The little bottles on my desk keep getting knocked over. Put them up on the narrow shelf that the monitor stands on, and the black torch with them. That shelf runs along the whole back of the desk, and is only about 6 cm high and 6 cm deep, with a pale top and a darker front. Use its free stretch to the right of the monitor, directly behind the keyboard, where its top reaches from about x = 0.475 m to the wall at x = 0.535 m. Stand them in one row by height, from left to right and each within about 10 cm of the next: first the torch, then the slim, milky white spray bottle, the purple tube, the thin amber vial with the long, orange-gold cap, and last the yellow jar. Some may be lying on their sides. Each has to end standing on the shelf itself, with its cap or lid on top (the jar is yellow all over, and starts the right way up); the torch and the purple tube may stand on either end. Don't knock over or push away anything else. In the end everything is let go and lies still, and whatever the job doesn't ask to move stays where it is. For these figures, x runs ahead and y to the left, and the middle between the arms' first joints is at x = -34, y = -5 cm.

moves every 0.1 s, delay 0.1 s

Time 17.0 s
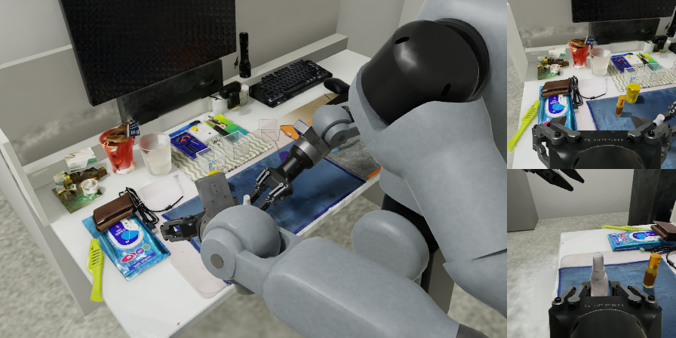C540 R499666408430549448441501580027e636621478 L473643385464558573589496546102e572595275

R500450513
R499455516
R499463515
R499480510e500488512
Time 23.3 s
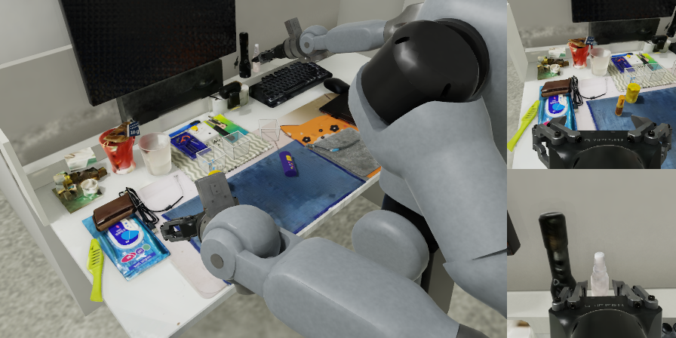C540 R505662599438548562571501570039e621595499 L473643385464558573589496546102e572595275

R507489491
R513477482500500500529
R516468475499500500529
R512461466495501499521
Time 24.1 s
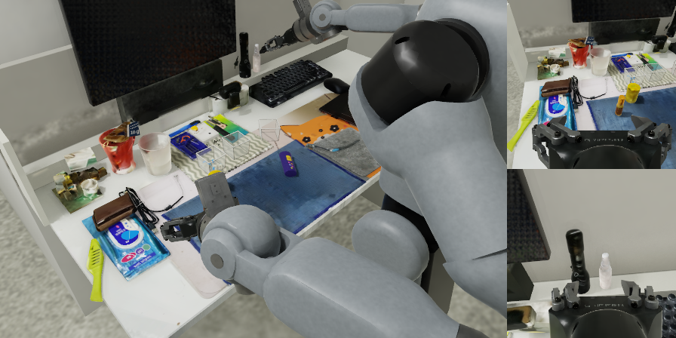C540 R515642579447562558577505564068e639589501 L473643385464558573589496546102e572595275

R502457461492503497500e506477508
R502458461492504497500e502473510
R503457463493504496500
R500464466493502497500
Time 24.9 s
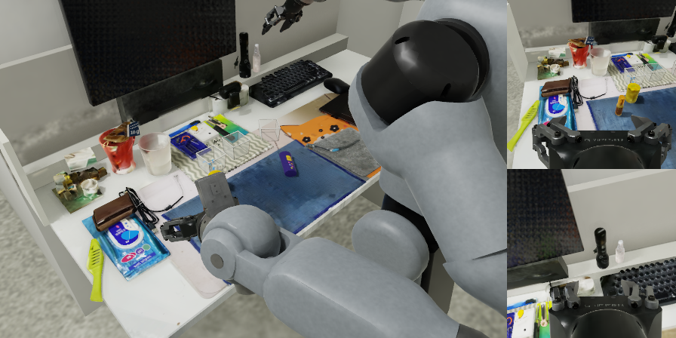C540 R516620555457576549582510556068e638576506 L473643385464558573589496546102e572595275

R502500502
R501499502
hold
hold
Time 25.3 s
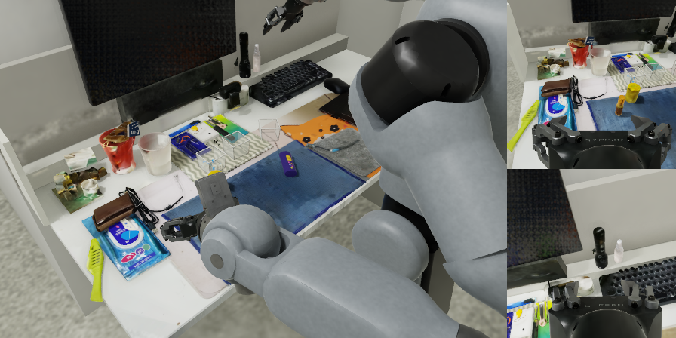C540 R516620556457576549582510556068e638577506 L473643385464558573589496546102e572595275

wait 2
R499505495498501500500e499501500
R494520481493503500500e493504500
R488539461487505500500e486509499
R486558439481506498500e479513498
R491570422476508494500e474516497
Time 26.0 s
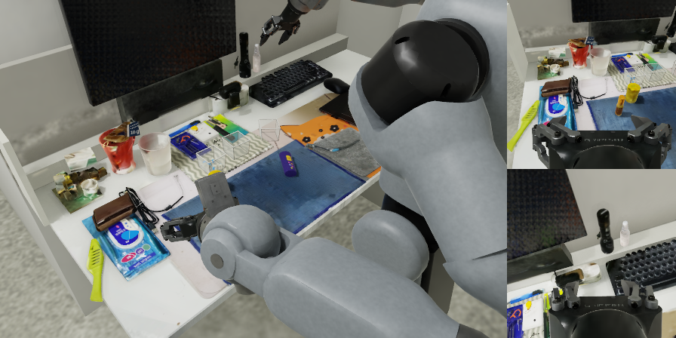C540 R513633542460583538586519547068e634579505 L473643385464558573589496546102e572595275

R498574409473511491500e471518496
R507571399473512487500e470519494
R517564395474511484500e471518493
R523552398475509483500e473517492
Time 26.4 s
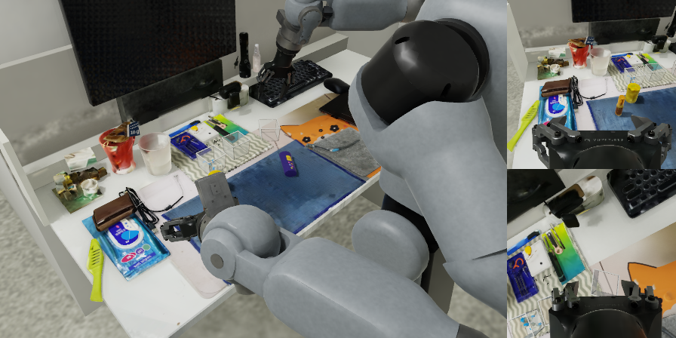C540 R515661504480598508595518524068e623585504 L473643385464558573589496546102e572595275

R527539410479507483500e478515492
R524525431485505485500e482512493
R516513456491503490500e488507495
R506505482496501496500e495503498
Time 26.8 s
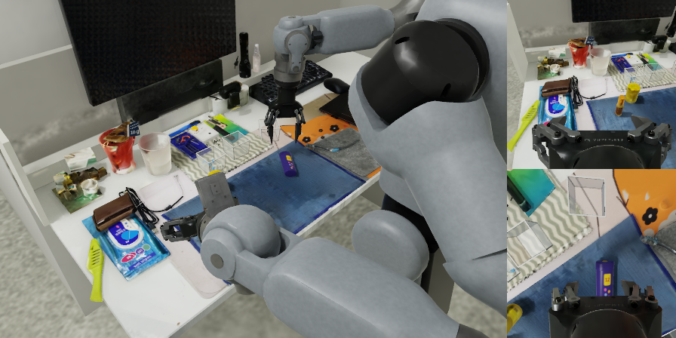C540 R524673475499599486599503513068e616590501 L473643385464558573589496546102e572595275

R501502496
hold
R500500498
R500500497
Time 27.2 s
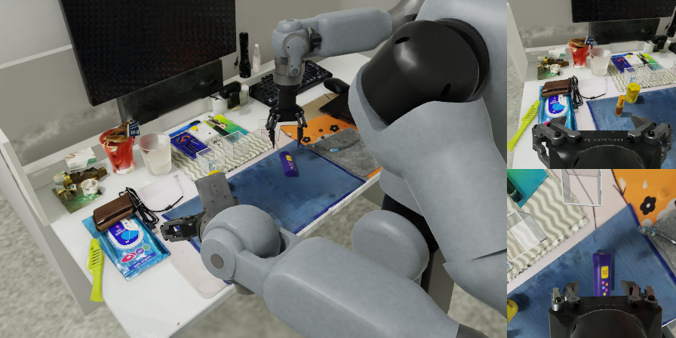C540 R525673475500599485599502513068e616591501 L473643385464558573589496546102e572595275

R500500497
R500500498
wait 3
R503509499
R506518499500501500500
R507525498
R506527499500502499500
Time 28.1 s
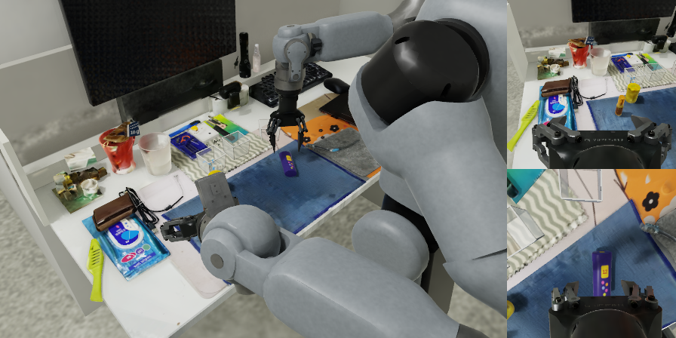C540 R526679474499599485599503512068e616593500 L473643385464558573589496546102e572595275

R504523499e503515492
R502519498e502515492
R500512497
R499509499
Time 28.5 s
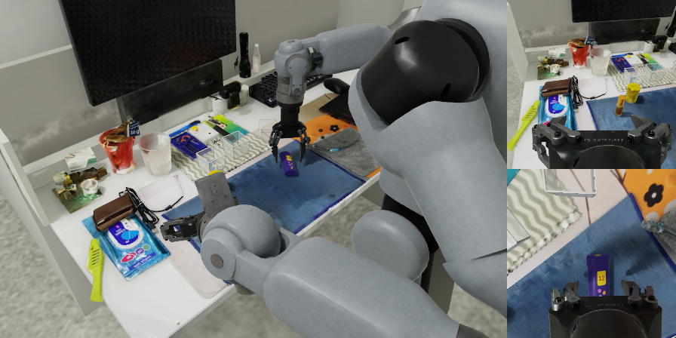C540 R527686472500599484599502511068e617597498 L473643385464558573589496546102e572595275

R499504501500500501460
R500502501500500500460
R500501502500500500460
R500501502500500500461
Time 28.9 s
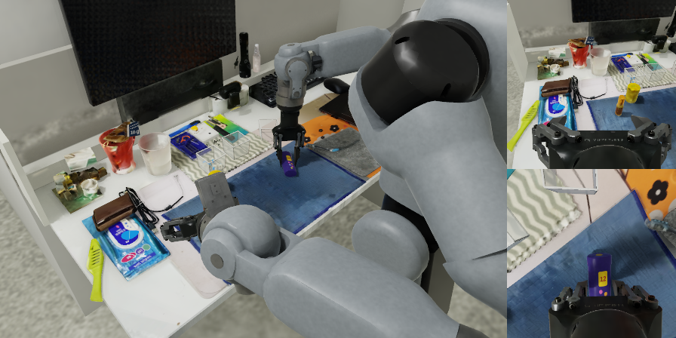C540 R527687472500599484599502512036e617598497 L473643385464558573589496546102e572595275

R500500502500501500464
R500500502500501500464
R500500502500500500464
R500494502
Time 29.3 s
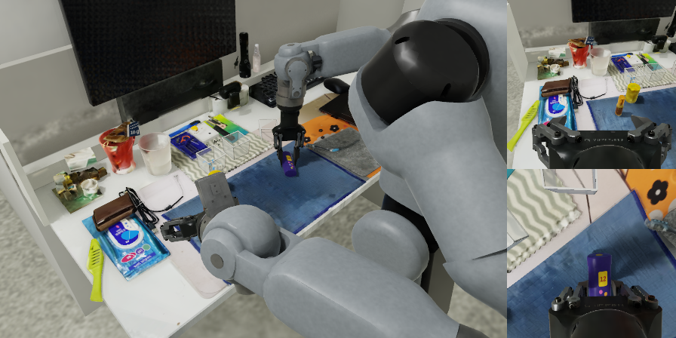C540 R527687472500599484599502512036e617597498 L473643385464558573589496546102e572595275

R500487502
R499471506502501501490
R497460510503502502490
R495454519506504505490
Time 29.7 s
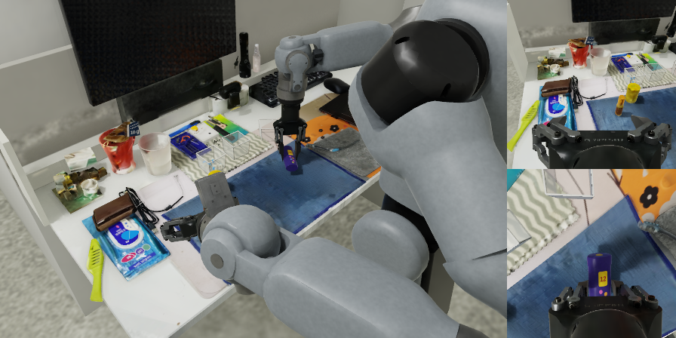C540 R527679475500599486599502510036e619594499 L473643385464558573589496546102e572595275

R496454526509505506490
R497455531511506506490
R496456532511506507490
R497462528509505506490
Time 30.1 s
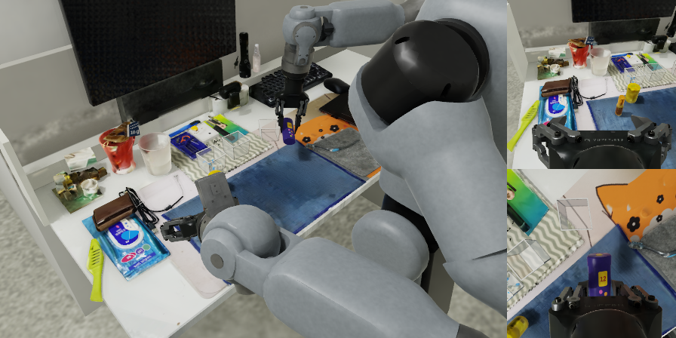C540 R526660488490599502600510501036e623586503 L473643385464558573589496546102e572595275

R498468524508504504490
R498482513504502502490e503485505
R499493504e502490503
hold
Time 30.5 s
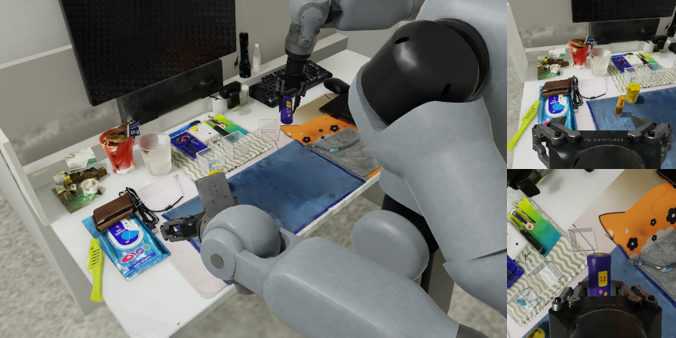C540 R525653493487599507599513499036e625582505 L473643385464558573589496546102e572595275

hold
hold
hold
R498501505501501501490e501500500
R492506519504503503490e501501500
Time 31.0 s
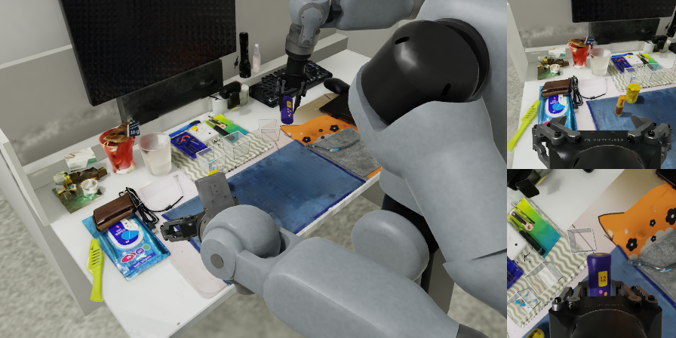C540 R524654495486599509599514498036e625582505 L473643385464558573589496546102e572595275

R486513541509506506490e501503499
R483520562513510507490e502505498
R484523581517511508490e502507498
R487521596522510509490e502508497
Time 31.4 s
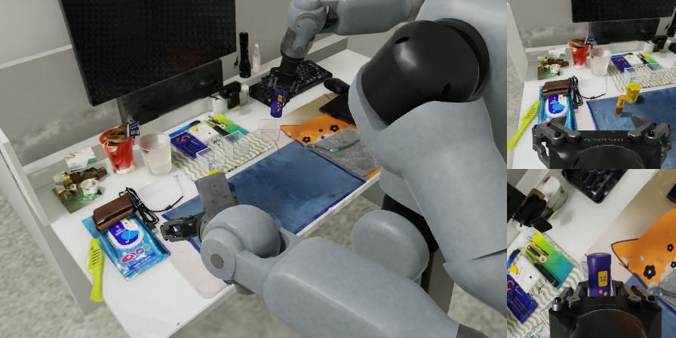C540 R517658518478593528596526491036e626583505 L473643385464558573589496546102e572595275

R494518607526509509490e503509497
R502512612529507508490e503510496
R510505612532503506490e504510496
R515497605534498503490e504510496
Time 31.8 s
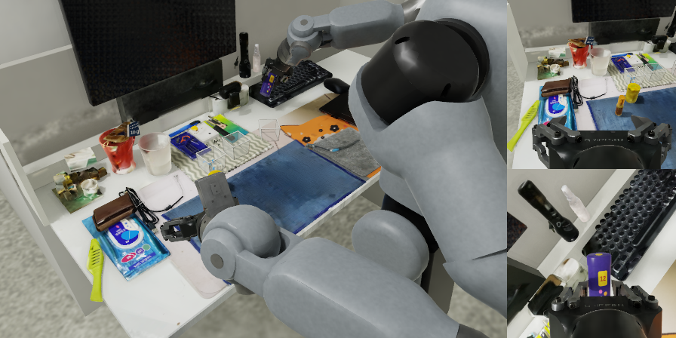C540 R515659568468564570591542503036e627587503 L473643385464558573589496546102e572595275

R519492593534495499490e504510496
R519489577533491496490e504510496
R515490558531487494490e504510496
R511494541528485491490e503509496
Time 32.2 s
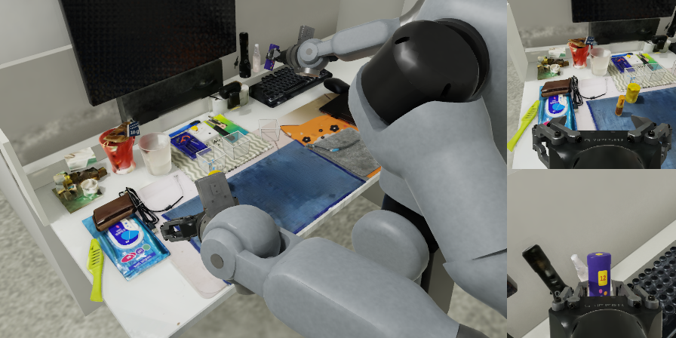C540 R519653593458531585589532532036e628590502 L473643385464558573589496546102e572595275

R511500528524485489490e503508496
R508504516519485489490e503507497
R506508508515487490490e502506497
R506509505511491492490e501504498
